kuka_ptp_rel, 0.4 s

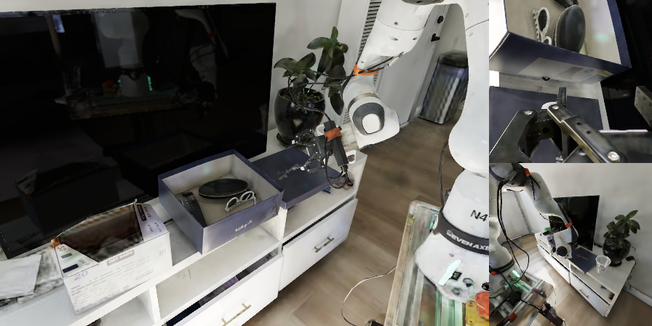R joints -35 28 -8 -137 107 120 -40, 478 -219 366, 81 35 -48, 58 -34 74, 69. Camera 164 679 918, 41 -75 -53, -86 -50 5

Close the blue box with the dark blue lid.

PTP_REL {A1 -5.45, A2 6.03, A3 -2.79, A4 1.20, A5 -3.81, A6 -10.09, A7 -11.10}
GRIP(69.3)
